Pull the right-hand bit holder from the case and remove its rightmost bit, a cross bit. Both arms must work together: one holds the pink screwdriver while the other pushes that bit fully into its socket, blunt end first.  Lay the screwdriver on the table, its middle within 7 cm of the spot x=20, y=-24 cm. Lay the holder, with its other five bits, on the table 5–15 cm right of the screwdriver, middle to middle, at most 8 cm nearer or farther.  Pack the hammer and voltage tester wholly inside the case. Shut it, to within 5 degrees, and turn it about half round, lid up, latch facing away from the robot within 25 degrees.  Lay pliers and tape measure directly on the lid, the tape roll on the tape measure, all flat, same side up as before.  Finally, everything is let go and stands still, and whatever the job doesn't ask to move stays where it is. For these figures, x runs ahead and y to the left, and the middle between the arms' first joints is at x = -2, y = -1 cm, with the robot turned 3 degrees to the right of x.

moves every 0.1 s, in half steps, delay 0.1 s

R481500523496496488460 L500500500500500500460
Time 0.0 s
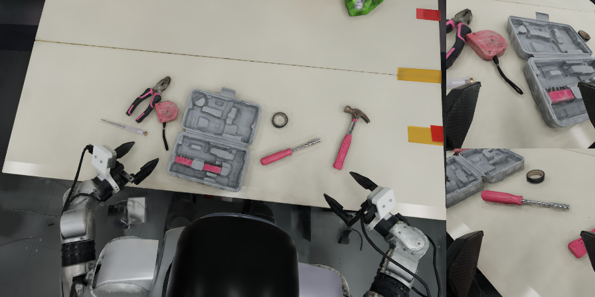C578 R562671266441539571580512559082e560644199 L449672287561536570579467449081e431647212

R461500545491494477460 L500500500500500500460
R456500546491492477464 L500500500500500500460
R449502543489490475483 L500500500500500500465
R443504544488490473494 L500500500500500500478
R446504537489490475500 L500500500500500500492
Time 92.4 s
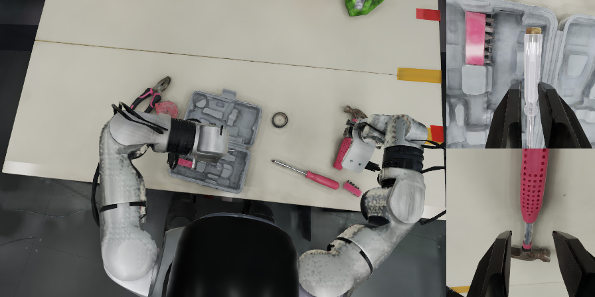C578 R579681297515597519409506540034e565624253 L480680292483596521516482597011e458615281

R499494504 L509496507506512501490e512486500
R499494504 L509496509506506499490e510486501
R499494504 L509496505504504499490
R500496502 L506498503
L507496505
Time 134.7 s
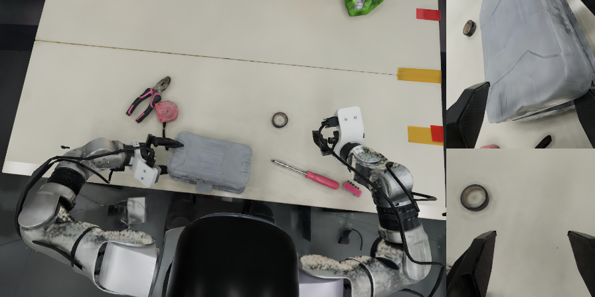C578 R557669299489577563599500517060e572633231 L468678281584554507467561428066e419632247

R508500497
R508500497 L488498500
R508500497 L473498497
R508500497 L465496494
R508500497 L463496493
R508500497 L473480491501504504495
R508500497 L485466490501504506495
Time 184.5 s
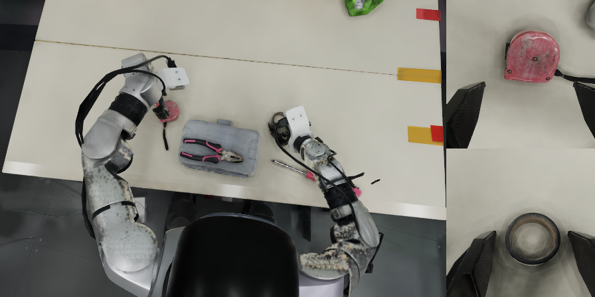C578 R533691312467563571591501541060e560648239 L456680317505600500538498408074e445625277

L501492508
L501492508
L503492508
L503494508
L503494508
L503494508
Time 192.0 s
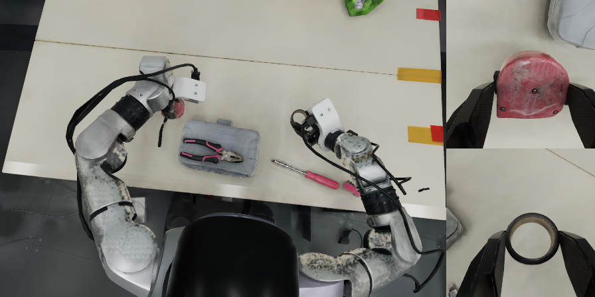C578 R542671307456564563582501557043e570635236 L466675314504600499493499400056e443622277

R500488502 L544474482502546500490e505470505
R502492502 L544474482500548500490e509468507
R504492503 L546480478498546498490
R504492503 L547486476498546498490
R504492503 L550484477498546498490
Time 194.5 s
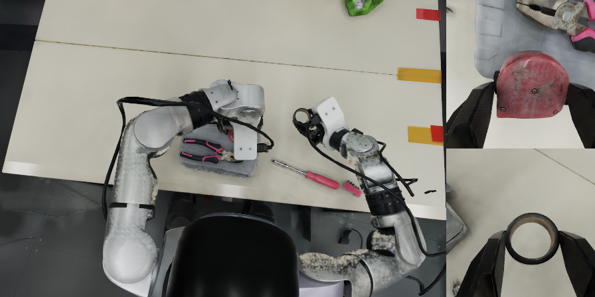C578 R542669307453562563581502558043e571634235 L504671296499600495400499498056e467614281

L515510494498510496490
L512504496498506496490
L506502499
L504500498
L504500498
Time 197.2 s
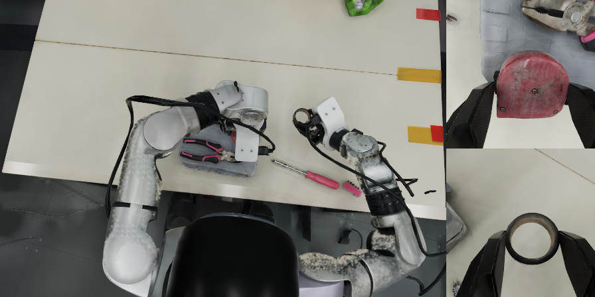C578 R542669307453562563581502558043e571634235 L506673295500600494400500504056e470615280

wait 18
L500506500
L500512500
L500514500
L498514502
L496516502
L496514502
L496514502
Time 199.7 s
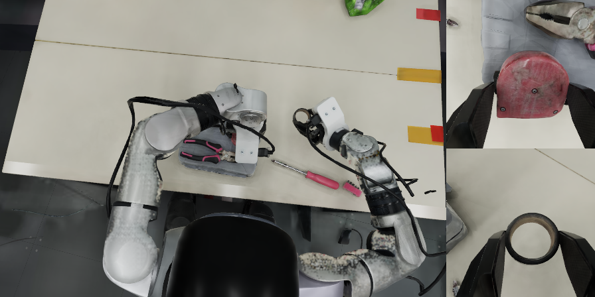C578 R542669307453562563581502558043e571634235 L506675294501600493400501503056e470616280

L496516502
L496514502
L498512502
L499512504
L498510502
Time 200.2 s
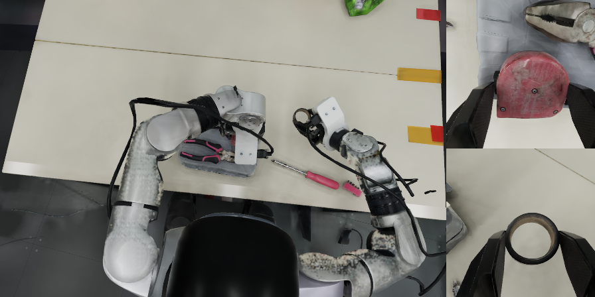C578 R542669307453562563581502558043e571634235 L506678294501600493400501503056e470617280

L497506504
L496506502
L496506502
L496506502
L496504502
L496504502
L496506502
L496506502
L496504502
L496506501
L496506501
L496506501
L496504502
L496504502
L496504501
L496504501501502504514
L496504501500502502512
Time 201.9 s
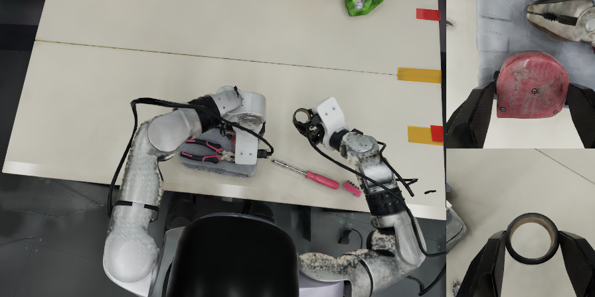C578 R542669307453562563581502558043e571634235 L506678294501600493400501503058e471618280

L498504502500502502507
hold
hold
hold
hold
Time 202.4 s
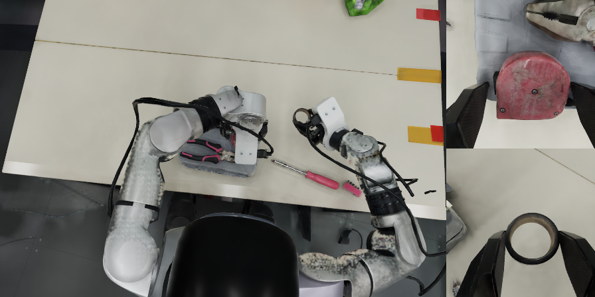C578 R542669307453562563581502558043e571633235 L506679295500600493400501504067e471618280

hold
R498474498 L492472501
R496450499 L486446500
R473454493 L466442498
R456476489 L449456494
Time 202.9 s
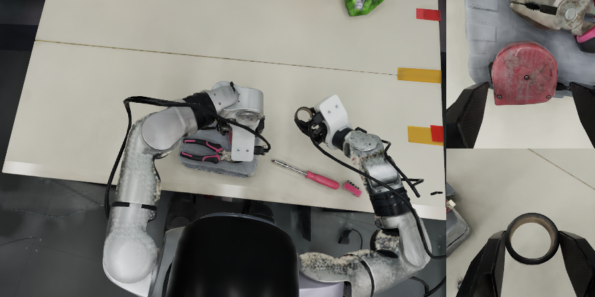C578 R542665306454563563581502558043e571632235 L503674296499600495400499503067e468615280

R446492485 L435466496
R460496489 L459476495
R460500487 L459478495
R454504486 L447476497
R443504483 L430472503
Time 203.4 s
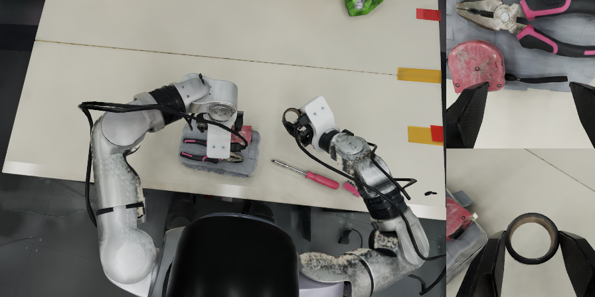C578 R533663304454562563581502558043e571632236 L489668297499600494400499502067e455610280

R460504487 L455482498
R462506487 L454484500
R456508486 L442484503
R443510481 L426480504
R460510483 L452488500
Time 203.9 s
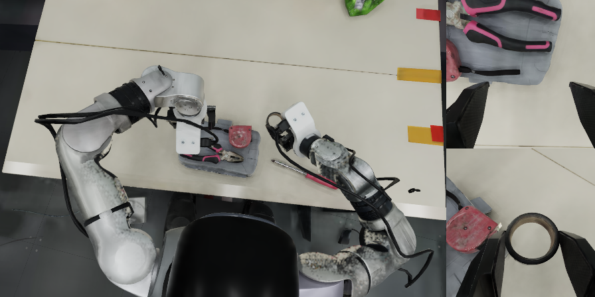C578 R524663302454562564581502558043e568636238 L475664297499600494400499502067e444606277

R460512483 L449494498
R458512485 L446496501
R451514482 L436494504
R460512485 L448496503
R472508487 L468496502
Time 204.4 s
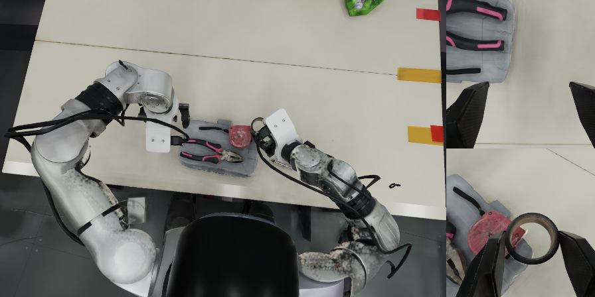C578 R515666299454562563582502558043e565641240 L462662298499600493400499504067e437605274

R472508489 L488496502
R470510488
R468512486
R472510487
R476510489
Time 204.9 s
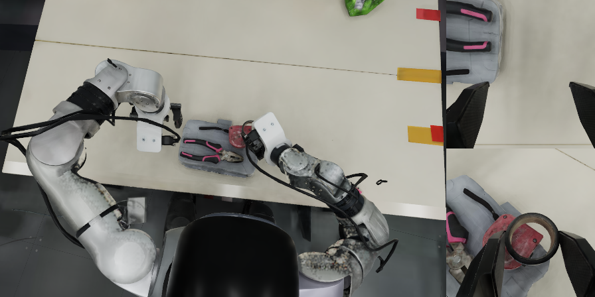C578 R510667298454562564582501558043e562644242 L459662298499600493400499505067e436605273

R478510489
R478510489
R476510489
R480508488
R487506490
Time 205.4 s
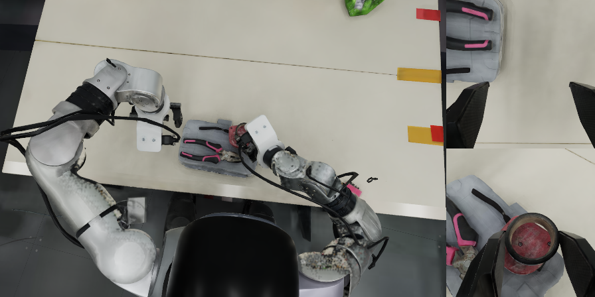C578 R507668297453562563581502558043e560646242 L459662298499600493400500504067e436605273

R491504491
R491504491
R491504491
R493502495
R496502499
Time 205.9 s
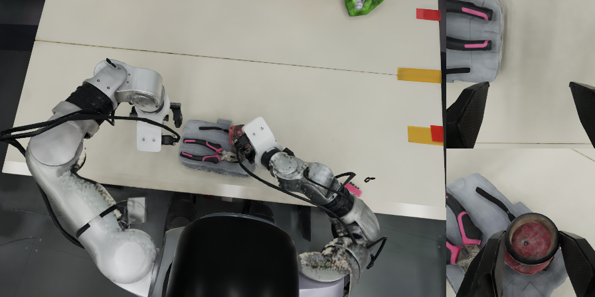C578 R506669296453562563581502559043e560646243 L459662298499600493400500504067e436605273

hold
hold
hold
R500504500
R500510498
R500510498
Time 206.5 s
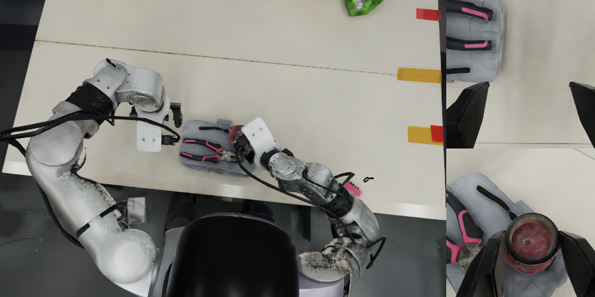C578 R505670296453563563581501559043e560646242 L459662298499600493400500504067e436605273

R500512498
R500514498
R500512498
R500510500
R500510502
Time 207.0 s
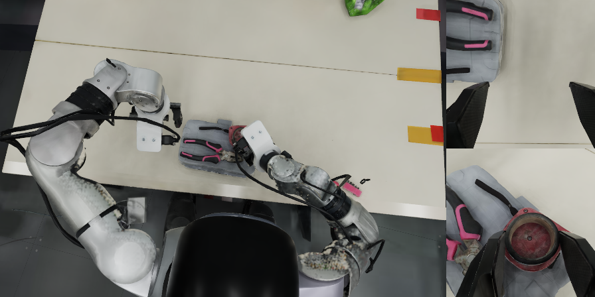C578 R505672296453562563581501559043e560647241 L459662298499600493400500504067e436605273

R500508500
R500504500
hold
hold
R500506500
R500508500
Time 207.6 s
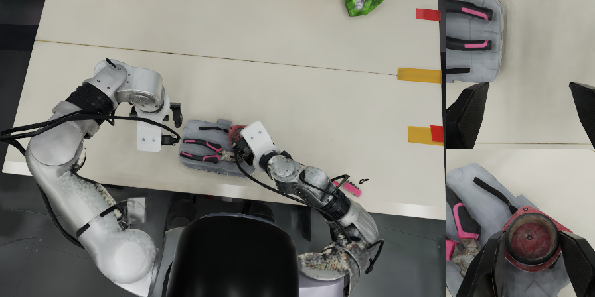C578 R505673296453562563581501559043e560647241 L459662298499600493400500504067e436605273

R500506500
hold
hold
hold
R500506500
R500508500
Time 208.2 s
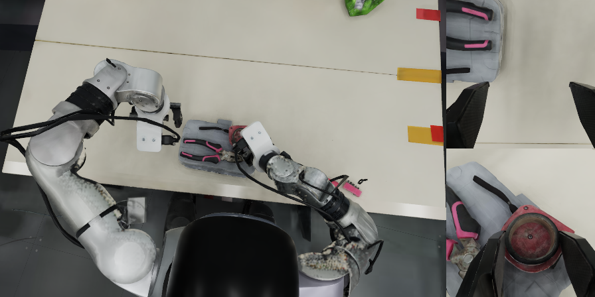C578 R505674296453562563581501559043e560648240 L459662298499600493400500504067e436605273

R502508500
R502508498
R503508496
R503508496
R503508496
